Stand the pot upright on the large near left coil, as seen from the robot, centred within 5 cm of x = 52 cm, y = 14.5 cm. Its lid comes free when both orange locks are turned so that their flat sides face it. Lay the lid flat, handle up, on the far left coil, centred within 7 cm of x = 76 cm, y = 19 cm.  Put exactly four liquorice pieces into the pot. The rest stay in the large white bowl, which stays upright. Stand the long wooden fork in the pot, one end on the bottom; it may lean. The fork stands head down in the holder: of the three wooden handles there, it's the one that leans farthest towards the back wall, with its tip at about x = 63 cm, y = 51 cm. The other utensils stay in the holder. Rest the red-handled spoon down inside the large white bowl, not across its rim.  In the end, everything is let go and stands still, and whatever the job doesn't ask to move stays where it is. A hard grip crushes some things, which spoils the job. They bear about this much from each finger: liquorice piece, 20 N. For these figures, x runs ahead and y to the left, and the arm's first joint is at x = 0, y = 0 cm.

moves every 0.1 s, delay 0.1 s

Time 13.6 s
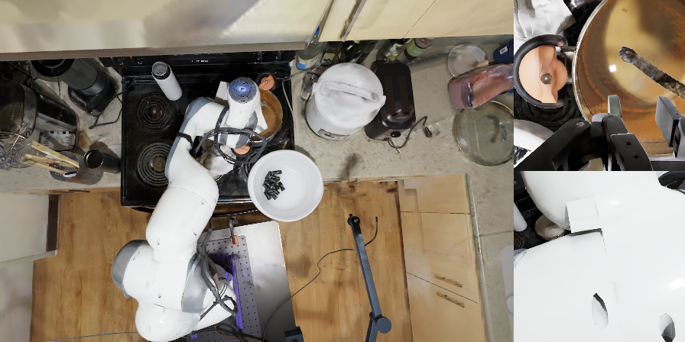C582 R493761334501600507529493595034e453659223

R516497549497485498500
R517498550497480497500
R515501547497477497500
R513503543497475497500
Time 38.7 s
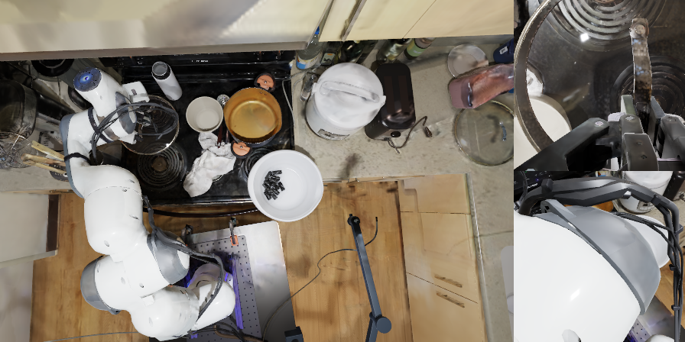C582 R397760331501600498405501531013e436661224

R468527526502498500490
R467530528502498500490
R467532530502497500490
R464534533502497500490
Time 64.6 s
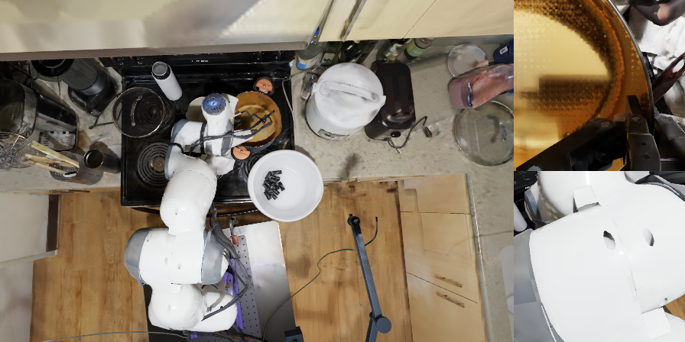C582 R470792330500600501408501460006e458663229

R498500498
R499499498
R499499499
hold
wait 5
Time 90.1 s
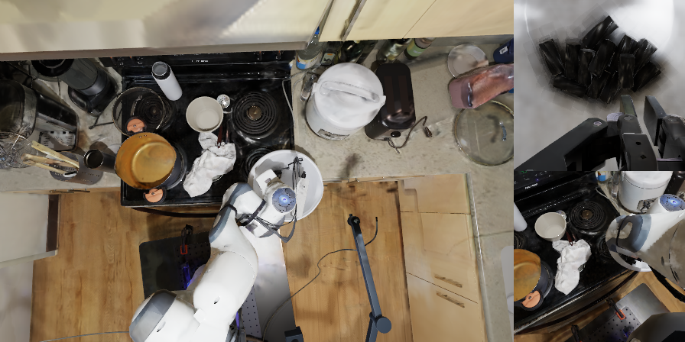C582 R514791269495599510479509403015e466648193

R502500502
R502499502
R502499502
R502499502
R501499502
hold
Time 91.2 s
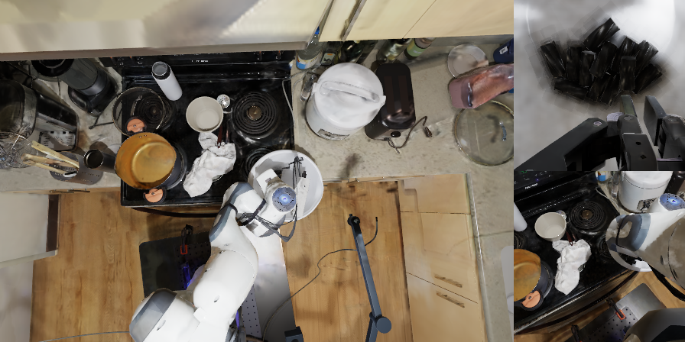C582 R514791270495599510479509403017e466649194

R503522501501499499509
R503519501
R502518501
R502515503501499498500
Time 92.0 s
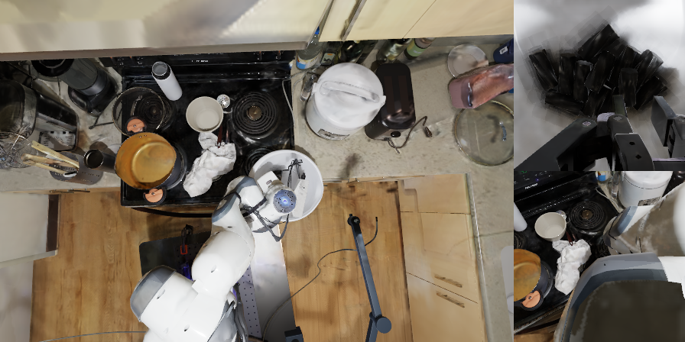C582 R515800270494599511480510403027e465651205

R504511501
R504508500
R504505500
R504502501
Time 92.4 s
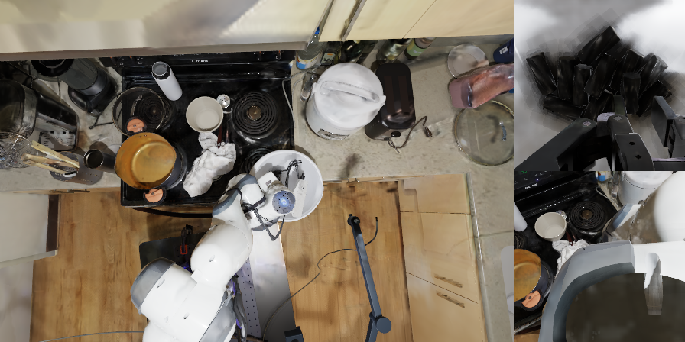C582 R515803270495599512480510403027e465652208

R503501501
R502500501
hold
hold
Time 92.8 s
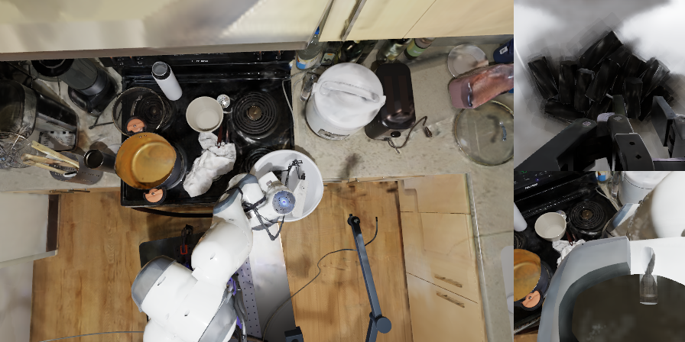C582 R516803270496599513480511403027e465652209

hold
hold
R499505500501499502494
R499509500501498503494
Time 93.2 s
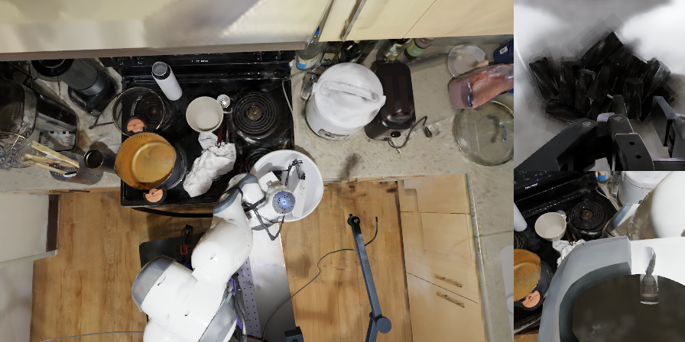C582 R515803270496599513480512403025e465653209

R500510499500498503495
R501510500
R500510502
R498509503
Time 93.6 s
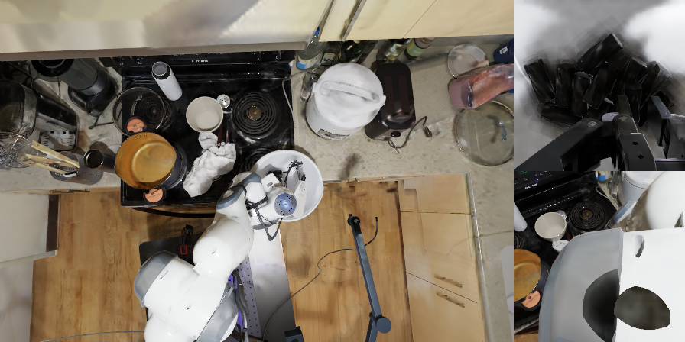C582 R516806270494599514481512403020e465654212

R498509503
R498509502
R499509502
R500507502e507503504
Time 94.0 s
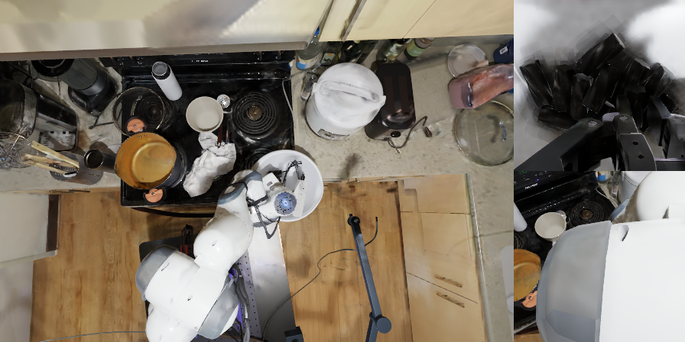C582 R515808270494599513481512403020e466655214

R500504502e507502501
R501501501
hold
hold
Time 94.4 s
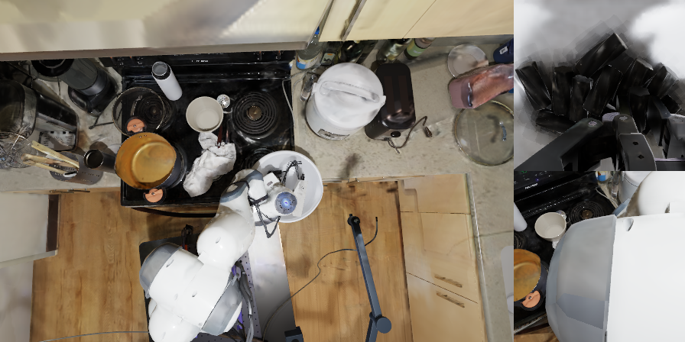C582 R515810271493599514480512403020e467656215

hold
hold
hold
hold
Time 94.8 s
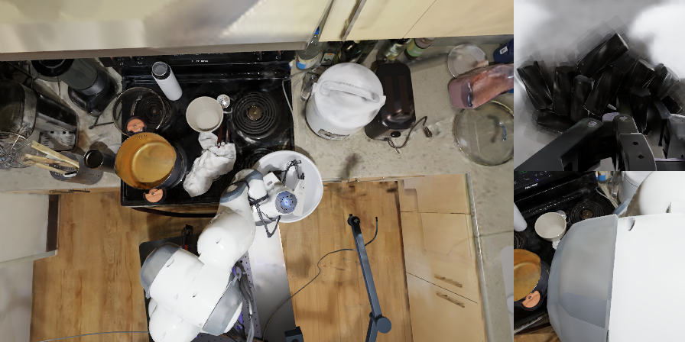C582 R515809271493599513482512402020e467656215

hold
hold
R500500499500501501494
R500500499501501501494
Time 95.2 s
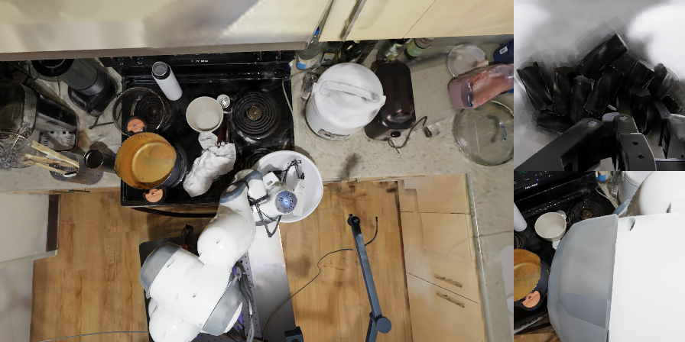C582 R515809271493599513481511402019e467656215

hold
hold
R498500500
R498500500
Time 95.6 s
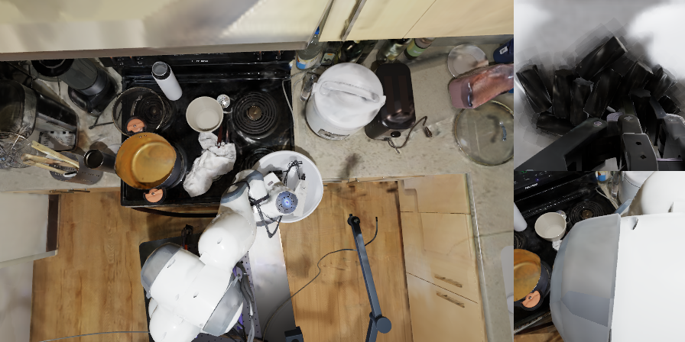C582 R516809271493599513481512403015e468656215

R498500500
R498500500
R498500500
R498500500
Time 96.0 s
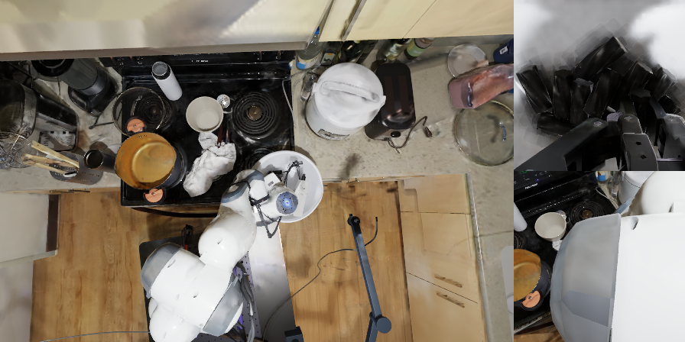C582 R516809271493599514480512403015e468656215

R498494500
R499489499
R500476497
R500464494
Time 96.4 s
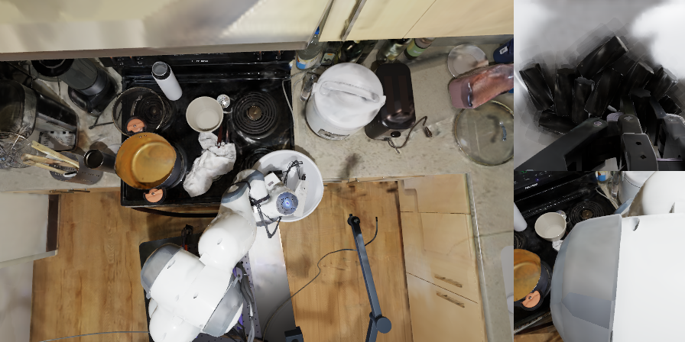C582 R516808271493599514481512403015e467654212

R499456492
R497453492
R493465493
R492479494
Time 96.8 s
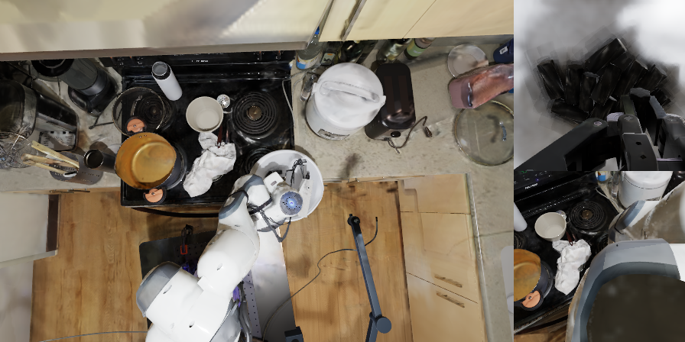C582 R518797270493599514482513403015e467651203

R492490494
R493497495
R495499496
R497499497
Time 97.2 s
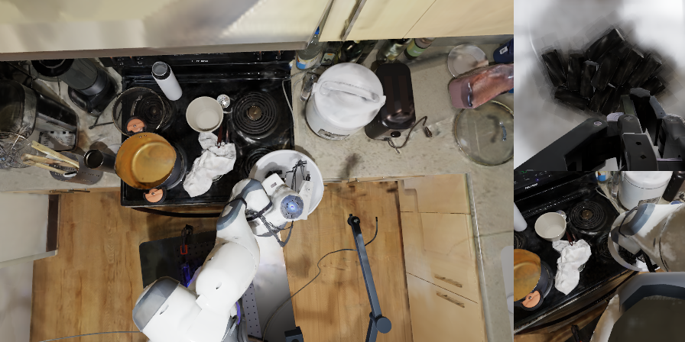C582 R517795269492599515481513403015e467649198

R498498498
R499498499
R499498499
hold
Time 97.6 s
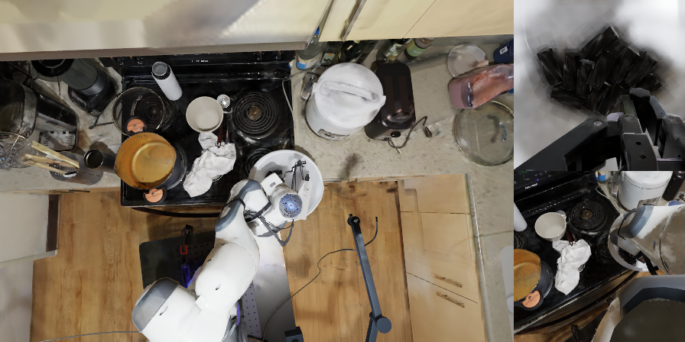C582 R516795269492599514480512403015e467649197

hold
hold
hold
hold
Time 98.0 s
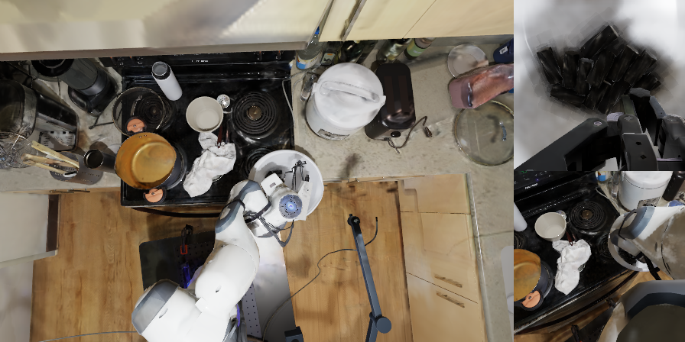C582 R516794268492599514480512403015e466649195

hold
R501483500498500499500
R501466500497500498500
R495445504496503497500
R489429507496506498500
R478438510498511498500
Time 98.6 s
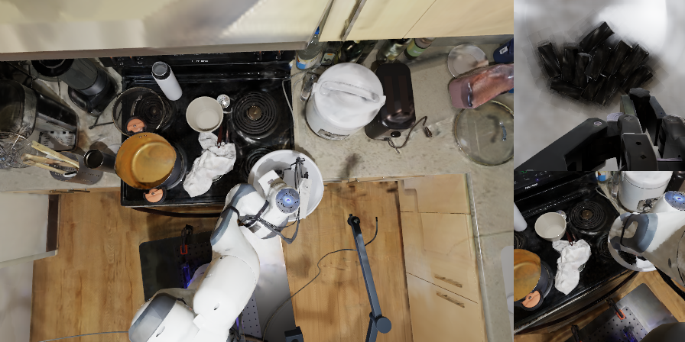C582 R515784269495600508480506402015e465648187

R469452512499515499500
R465470511498516499500
R461486511498518499500
R460495511498519499500
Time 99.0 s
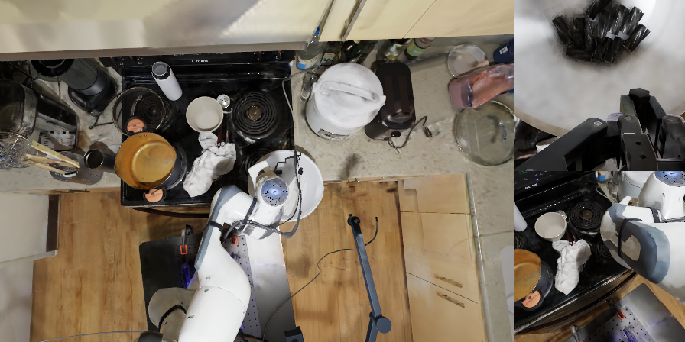C582 R504771273496600507465506407015e462647175

R463499510498518499500
R462500511498518500500
R461499513499519500500
R462499513499518500500
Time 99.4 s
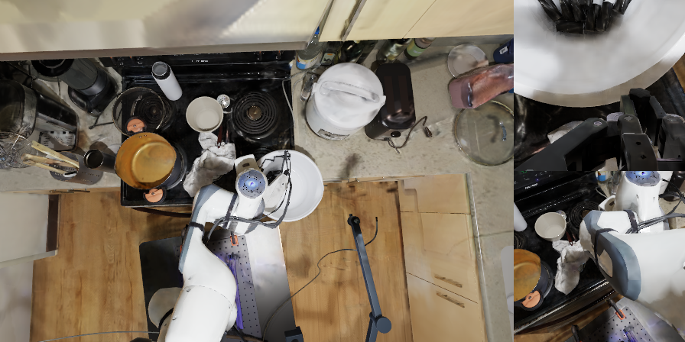C582 R492770276498600506448504415015e459647174

R459499514500518501500
R456499515500519501500
R457499515500518502500
R454499516500519502500
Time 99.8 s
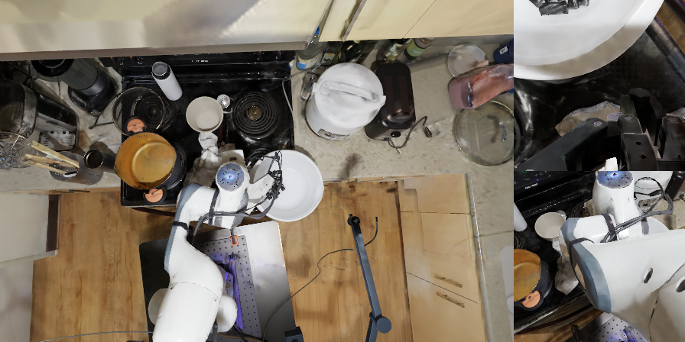C582 R481770280501600505433504426015e457646175

R452499517500520502500
R455500517500518503500
R453500518499519503500
R453500520499519503500
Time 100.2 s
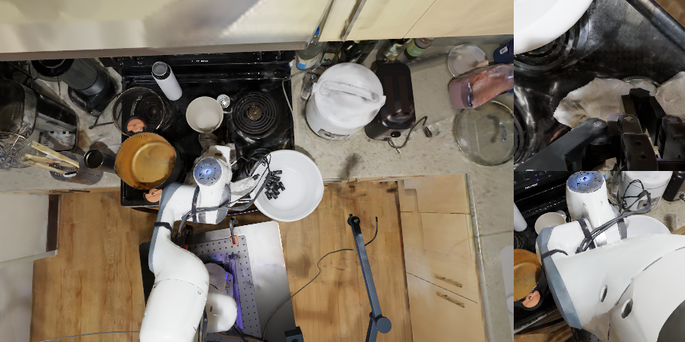C582 R468769283501600506420505440015e455646176

R455500520499518503500
R453502522498518503500
R451503522497519503500
R453504522497518503500
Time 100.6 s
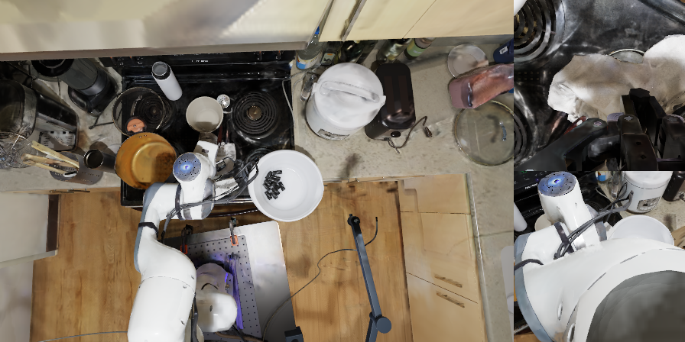C582 R456767287503600506410505456015e453646178

R450505522497519504500
R449505523497520504500
R451505521497518504500
R449505522497518504500
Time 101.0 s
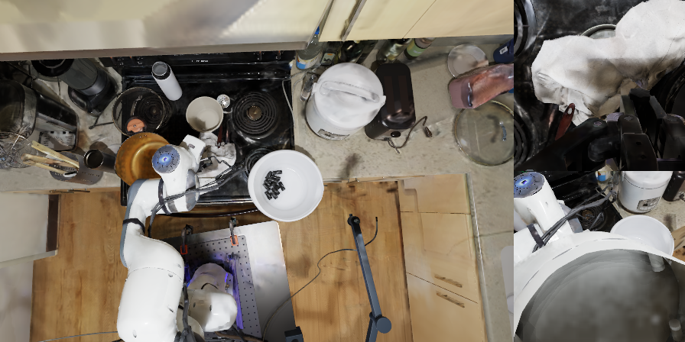C582 R444767291503600506403505475015e451646182

R447505522496519504500
R450506520496518504500
R448506521496518504500
R447507521496519503500
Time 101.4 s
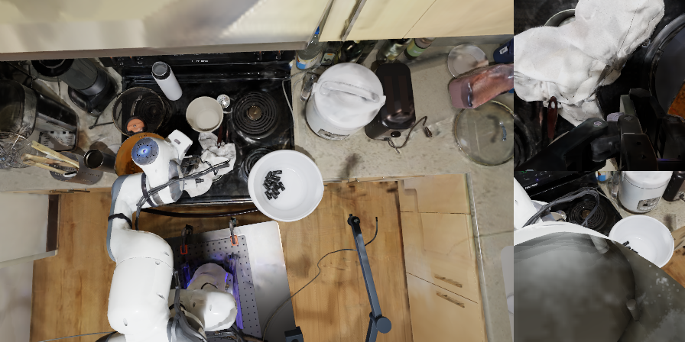C582 R432766295503600505400503493015e449647188

R450507520496518503500
R449507521496518503500
R449507522496518502500
R452507521496517502500
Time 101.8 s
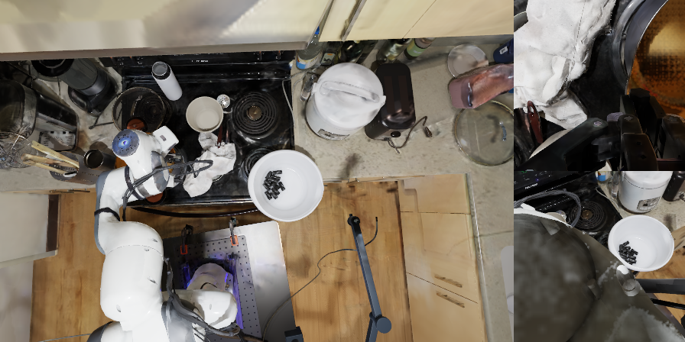C582 R419765300502600504401501513015e448648194

R450510521496517502500
R449512521496518502500
R451514520496517502500
R456527518496514502500
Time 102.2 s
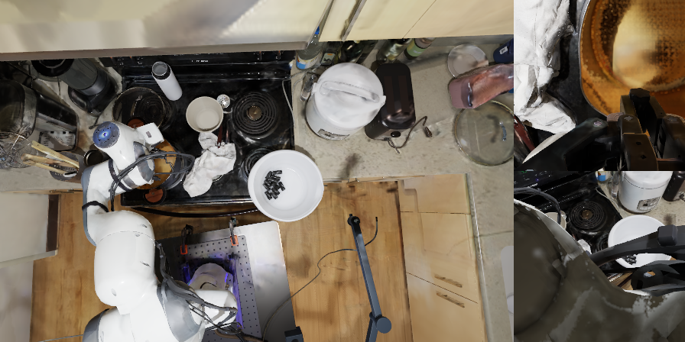C582 R406765304501600504405500531015e446650201

R462539516496512502500
R467549514496510502500
R474541513497507502500
R479545512498504502500
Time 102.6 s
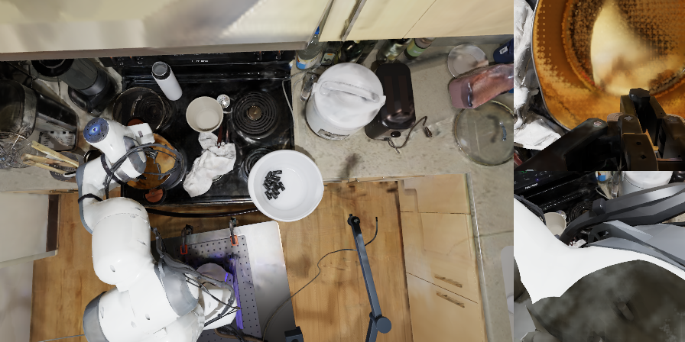C582 R399774306502600501409502542015e444653210

R485548511
R487554510
R489546508
R489549507
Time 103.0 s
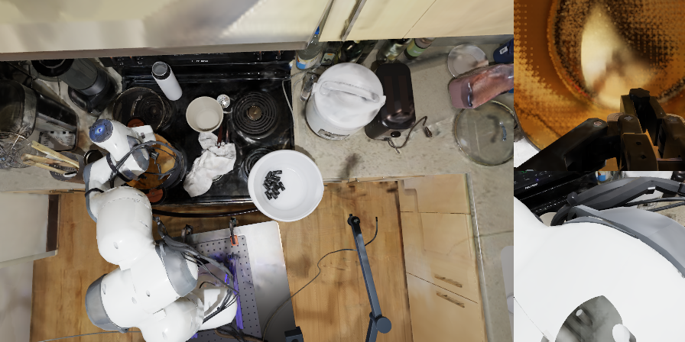C582 R398785307503600500410502543015e443656218

R489549506
R489549505
R490547504
R490537504
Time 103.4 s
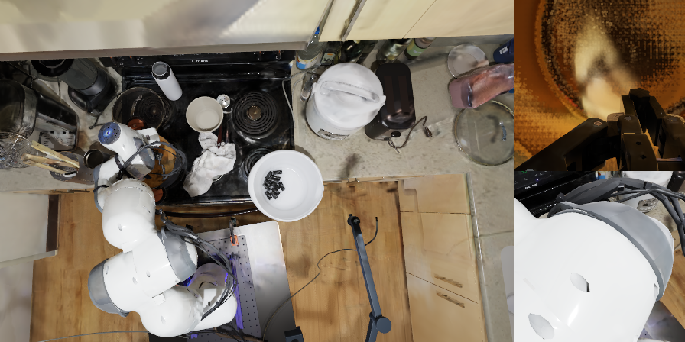C582 R398796307502600500410502543015e442660224

R490532504
R490528504
R490526505
R490526504
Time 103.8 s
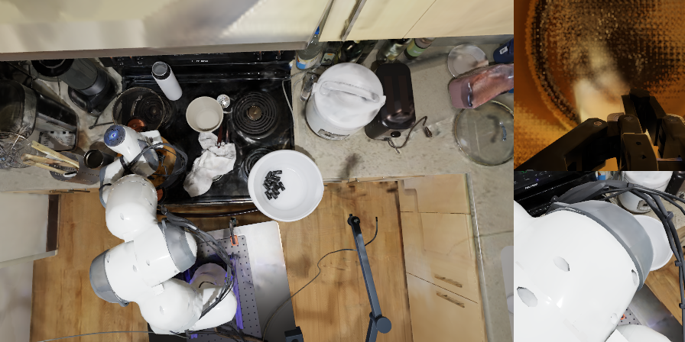C582 R398802307502600500410502543015e441663227

R491525505
R491524505
R491523505
R490523505
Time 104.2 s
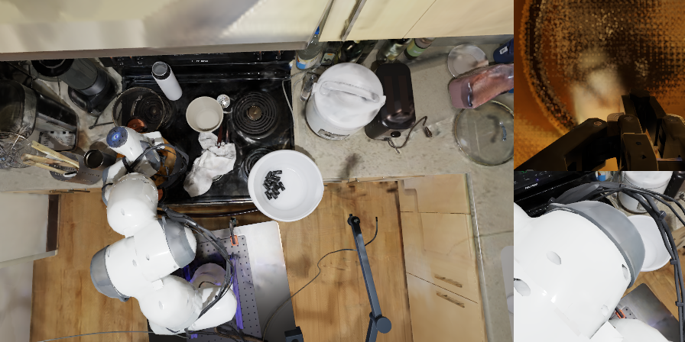C582 R398805307502600500410502543015e440664229

R490521505
R490518505
R490516505
R490514505
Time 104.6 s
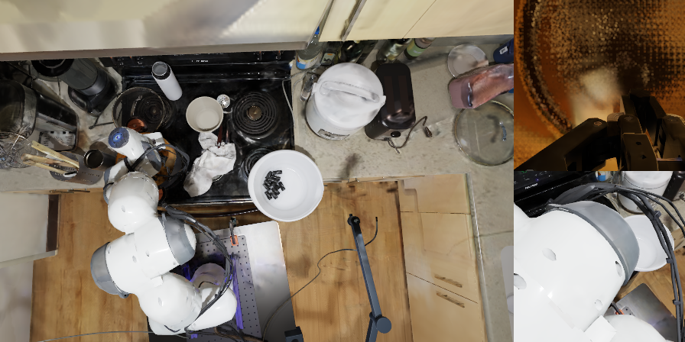C582 R398807307502600499410502543015e439665231

R491513504
R492512503
R495509502
R497504502
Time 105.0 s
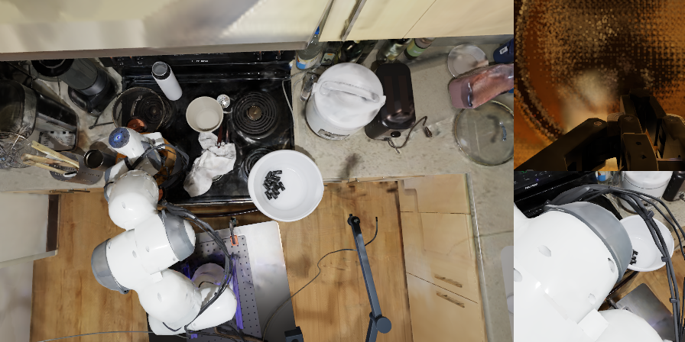C582 R395810308501600500410501543015e439667232

hold
R500498500
R500497499
R501498498
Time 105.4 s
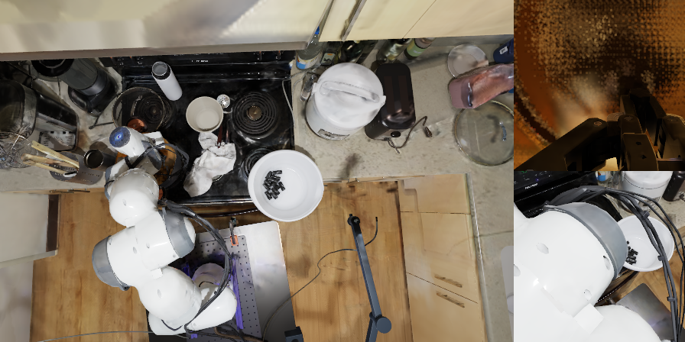C582 R395811309500600500410500543015e439668233

R501498498
R501498498
R501498498
R501498498
R501498498
R501498498
R501498498
R501498498
R501498498
R501499498
R501499497
R501500497
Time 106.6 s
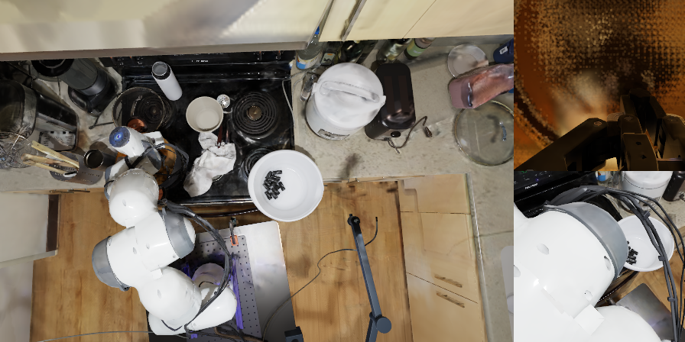C582 R395810309500600500410500543015e439668233

R501500498
hold
hold
hold
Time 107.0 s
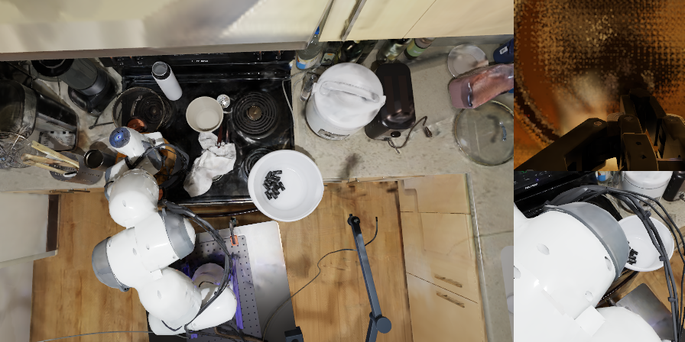C582 R395810308500600500410500543015e439667233

hold
R500500500500499500506
R500500500500499500506
R500500500500499500505
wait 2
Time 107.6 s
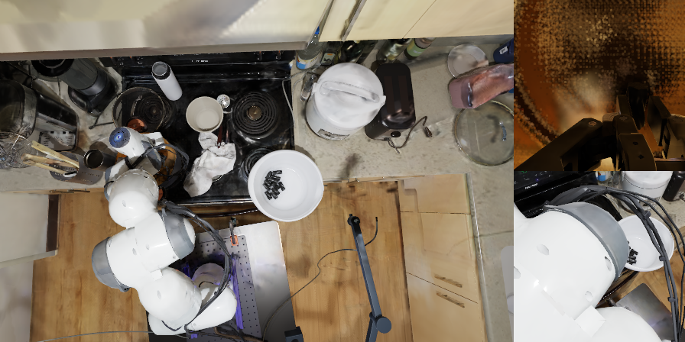C582 R395810308500600500410500543021e439667233

hold
hold
hold
hold
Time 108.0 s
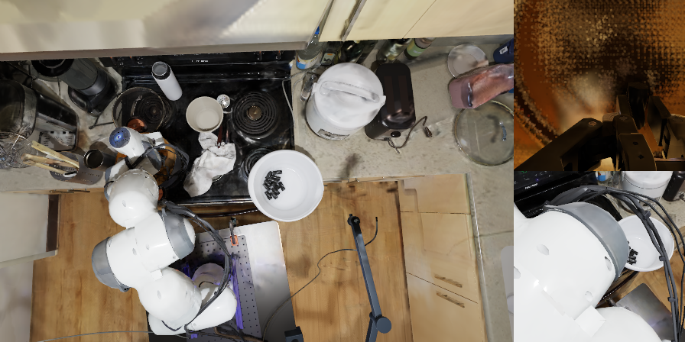C582 R395810308500600500410501543021e439667233

hold
R500484500
R500468500
R500447499
R500431497
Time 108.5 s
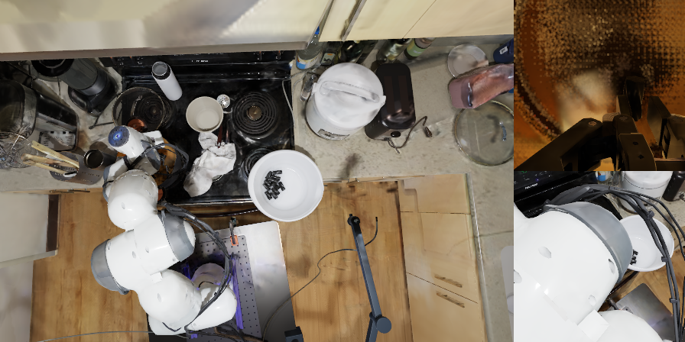C582 R395805309500600500410500543021e439664229

R499421496
R499419494
R508423492499504500500
R517428491499507501500
